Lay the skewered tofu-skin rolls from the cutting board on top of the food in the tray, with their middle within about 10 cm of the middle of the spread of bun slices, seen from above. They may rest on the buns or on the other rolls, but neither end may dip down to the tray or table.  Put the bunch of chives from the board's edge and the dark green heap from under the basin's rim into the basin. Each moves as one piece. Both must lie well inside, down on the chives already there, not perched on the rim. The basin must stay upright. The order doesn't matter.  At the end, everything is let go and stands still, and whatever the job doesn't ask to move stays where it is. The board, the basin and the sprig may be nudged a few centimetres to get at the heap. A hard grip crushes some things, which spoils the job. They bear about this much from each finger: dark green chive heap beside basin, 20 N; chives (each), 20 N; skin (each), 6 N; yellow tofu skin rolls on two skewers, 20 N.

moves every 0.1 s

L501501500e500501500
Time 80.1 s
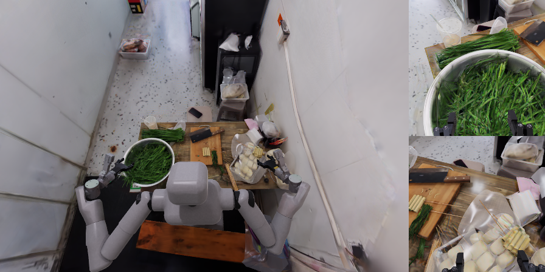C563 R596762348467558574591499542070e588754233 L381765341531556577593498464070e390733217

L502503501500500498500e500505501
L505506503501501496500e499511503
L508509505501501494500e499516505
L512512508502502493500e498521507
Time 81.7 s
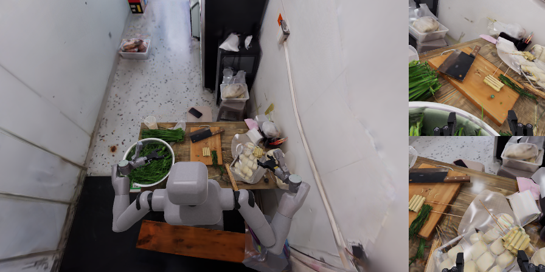C563 R596762348467558574591499542070e588754233 L435783365583527550556463426070e386773255

L563497514502520500500e497513552
L560497509502521502500e497508553
L555498505502520504500e497503552
L550500502502519506500e497498551
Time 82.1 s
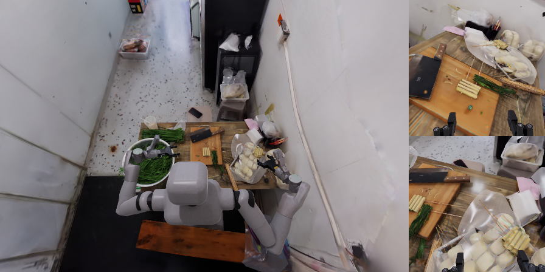C563 R596762348467558574591499542070e588754233 L459783368592530525534466413070e385776275

L544502500502519508500e497494550
L537505499502518510500e497490548
L529507499502516512500e497486545
L522508498502514513500e497483540
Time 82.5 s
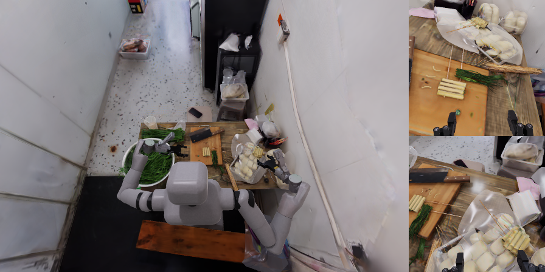C563 R596762348467558574591499542070e588754233 L473786366590543503517472406070e384773293

L515509499502512513500e497482536
L508511500501511513500e498481532
L503511501501509513500e498480529
L500510502502507512500e498481524
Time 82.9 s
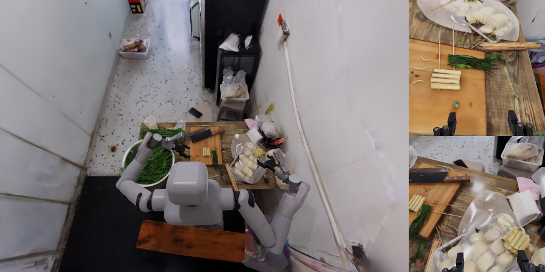C563 R596762348467558574591499542070e588754233 L477791366580559492508476403070e384765306

L497509502502506511500e498483520
L495508503501505510500e499484516
L494506503501504508500e499487513
L495504503501502506500e499490508
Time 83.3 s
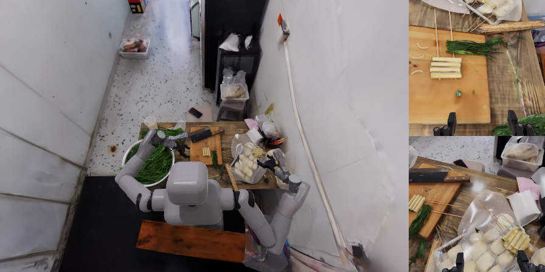C563 R596762348467558574591499542070e588754233 L475794367572569488504478403070e383760312

L496503502500501504500e499494504
L498502501e499497502
hold
hold
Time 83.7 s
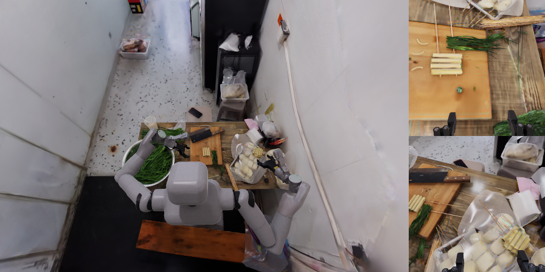C563 R596762348467558574591499542070e588754233 L475795367570570487504478402070e384759313

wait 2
L504501500502502500500e501500502
L515505500505507501500e508501509
L531511499511514503500e519502520
L546514496515522504500e529501529
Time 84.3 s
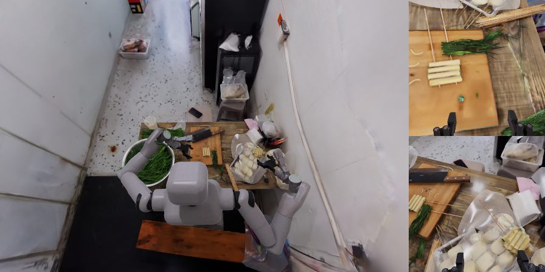C563 R596762348467558574591499542070e588754233 L483798367566574486490489401070e389759319

L556516493519530505500e538497537
L561518489523536508500e546491541
L560519487527540511500e552484541
L555519486529544513500e556478539
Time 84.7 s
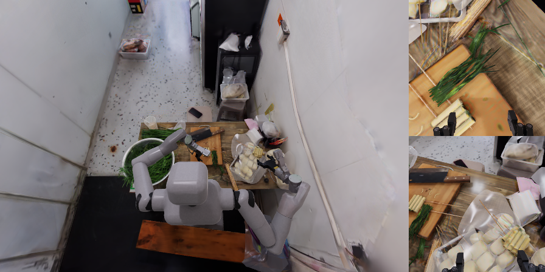C563 R596762348467558574591499542070e588754233 L506807363547587485441518422070e407754334

L547520489530545516500e558472534
L537518494531545518500e558468528
L526515500530543519500e555467520
L517511507527538519500e549468513
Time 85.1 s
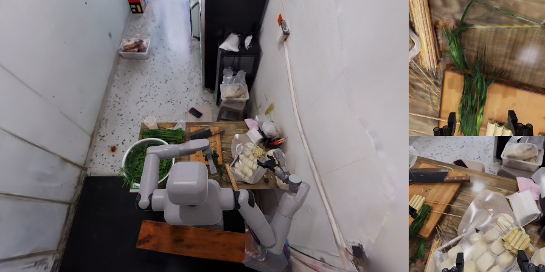C563 R596762348467558574591499542070e588754233 L520814362519598506403520483070e429743344

L511506511524531518500e542472507
L507502512519523514500e532478503
L503501507511514509500e519487501
L501500504504505504500e508495500
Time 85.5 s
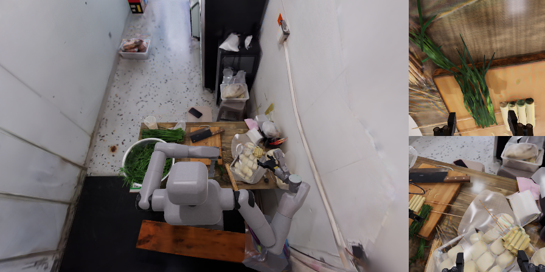C563 R596762348467558574591499542070e588754233 L522816366507597524401503514070e441735346

hold
hold
hold
hold
L502504500
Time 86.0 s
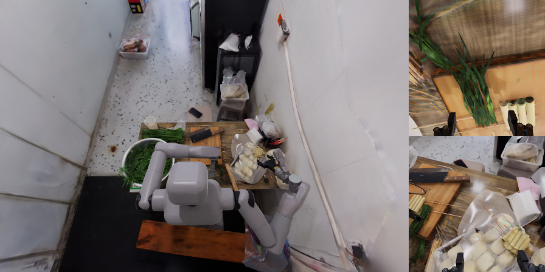C563 R596762348467558574591499542070e588754233 L523816366506597525401503514070e442735346

L504509501500501499500
L505513500e505494500
L505514499499500498500e507491501
L503512502
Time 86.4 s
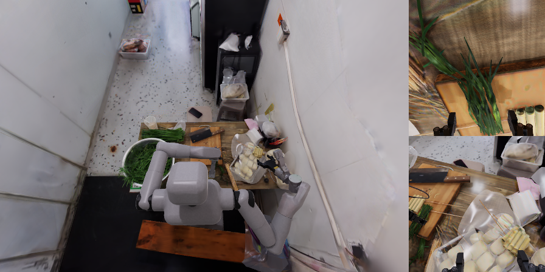C563 R596762348467558574591499542070e588754233 L524820366508597524401505515070e444734346

L502512502
L502513500
L502515499
L501511499500500499494
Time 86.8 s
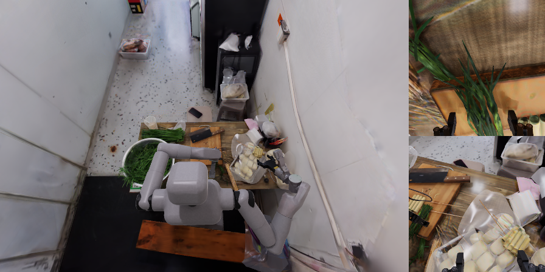C563 R596762348467558574591499542070e588754233 L525825367508597524401505515069e445735345

L501506498500500499494e502497500
L501503499500500500488e502495500
L501500500500501500488
L501500500500500500488
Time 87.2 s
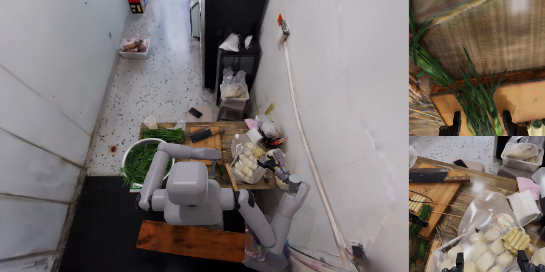C563 R596762348467558574591499542070e588754233 L525826367508597524401505515056e445734345

L500500500500500500488
L499491500500500500489
L498482500500500500491
L489471499500500499492
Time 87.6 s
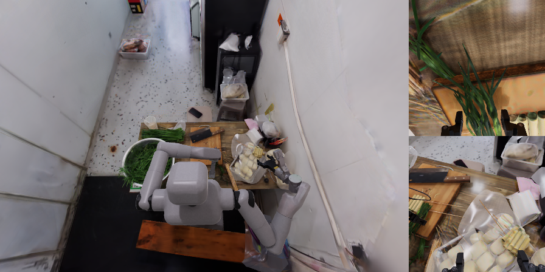C563 R596762348467558574591499542070e588754233 L524821366508597524401505515052e443731346

L480465498500500499494
L471461499501500500494e470464505
L467459499501500500504e468457502
L465458501
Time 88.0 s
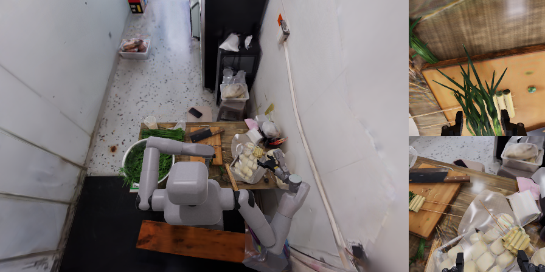C563 R596762348467558574591499542070e588754233 L512806365508597524401505514052e431718347

L465459500
L465459498e465458490
L464459498e466453485
L464458501
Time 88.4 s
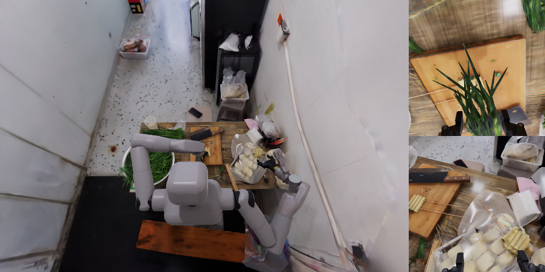C563 R596762348467558574591499542070e588754233 L497790364509597524401505515052e416703343

L464459500
L465459499e466465474
L465458499e468462469
L478473502
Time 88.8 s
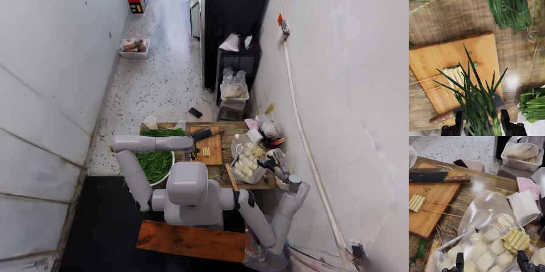C563 R596762348467558574591499542070e588754233 L484774363509597524401505515052e404691334

L493491502
hold
hold
hold
L496500503e498501499
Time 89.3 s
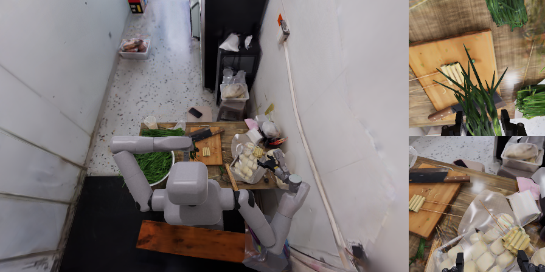C563 R596762348467558574591499542070e588754233 L483773363509597524401505515052e401690332

L486500510501498500500e490502495
L472500520502496500500e480504490
L457501527503495501500e471506484
L443502530503493501500e464509478
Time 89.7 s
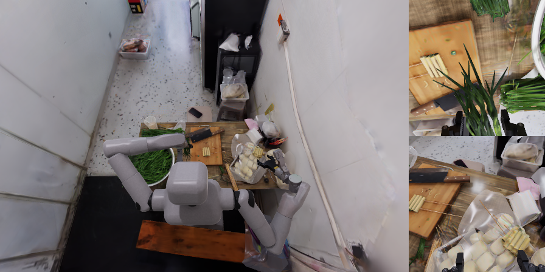C563 R596762348467558574591499542070e588754233 L469774372506596528401503510052e393692327

L431505528502491501500e459512471
L421509523501490501500e456516465
L415514514500490501500e456520459
L411520504499490501500e458524454
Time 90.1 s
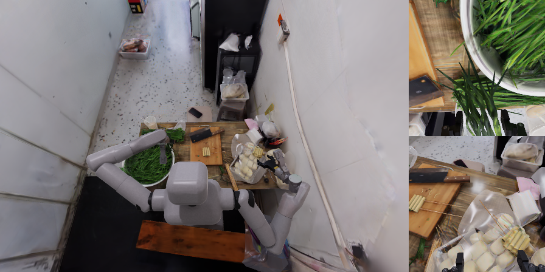C563 R596762348467558574591499542070e588754233 L436778380500595530400500498052e376699313

L413526492497490501500e463527451
L418531481495490500500e469529449
L427534472494491499500e475531449
L437536465494492499500e481531450
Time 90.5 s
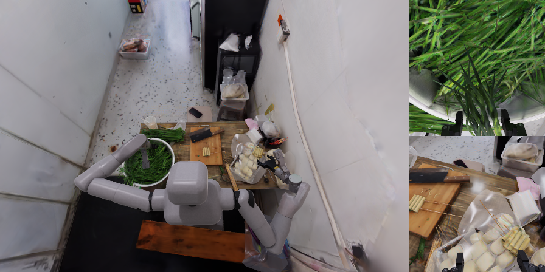C563 R596762348467558574591499542070e588754233 L404791371495597523401498486052e364711293

L450536462494493498500e487530454
L463533462493495497500e492527460
L474528466494496497500e496522468
L482523474496497498500e498516476
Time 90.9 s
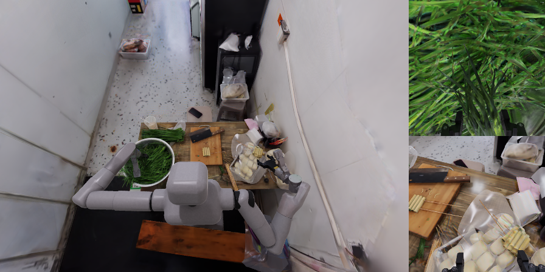C563 R596762348467558574591499542070e588754233 L389803358496599515402499480052e360721278

L491515483497498499500e500509486
L497506492e500504494
L500502498
hold
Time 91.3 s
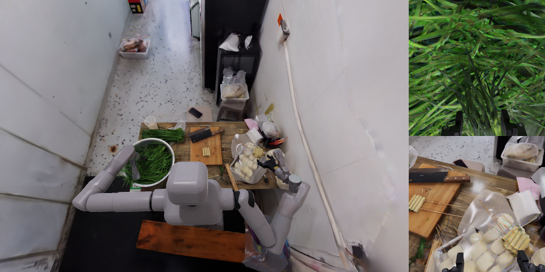C563 R596762348467558574591499542070e588754233 L387806354497599513402500479052e360723276

hold
hold
L500504500
L500509500
L500513499
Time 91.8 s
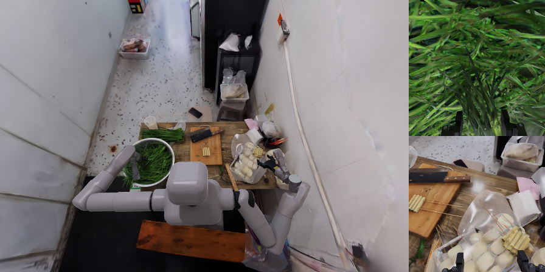C563 R596762348467558574591499542070e588754233 L388808355497599514402500479052e360723276

L499514498
L499510498
L500506498
L500502500500500500518
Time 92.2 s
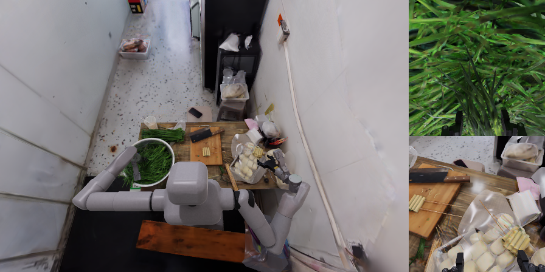C563 R596762348467558574591499542070e588754233 L388811355497599513402500479054e360722277

L499501500500500500518
L499498500500500500513
L500496499
L500490500
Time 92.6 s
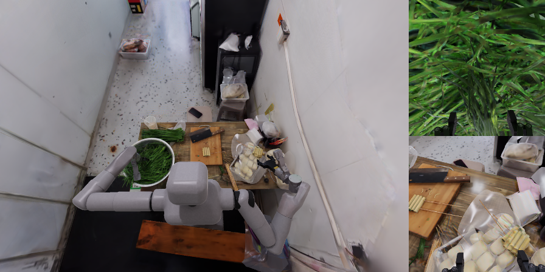C563 R596762348467558574591499542070e588754233 L388810354497599513402500479069e360722276

L500485500
L501481501
L503479501
L508472501
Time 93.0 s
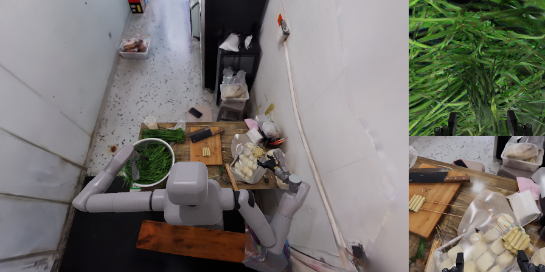C563 R596762348467558574591499542070e588754233 L389802354497599512402500479069e360723275

L512466500
L508478501
L502493502
hold
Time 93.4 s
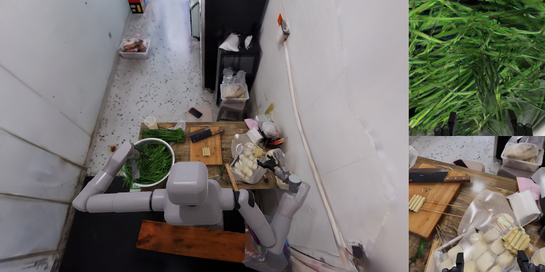C563 R596762348467558574591499542070e588754233 L392795354497599513402500479069e360723275

hold
L502499501e500498502
L511497504499500499500e500494510
L523496507498501497500e501487520
L533495509497501497500e502482530
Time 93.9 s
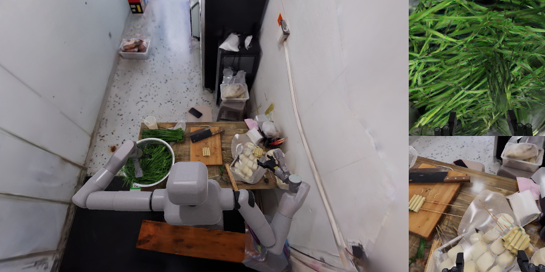C563 R596762348467558574591499542070e588754233 L399794355500599511402502479069e361719281

L544494510496501497500e506477538
L552494508495502497500e510473546
L558497503494501497500e516471550
L561499498492500499500e523470553
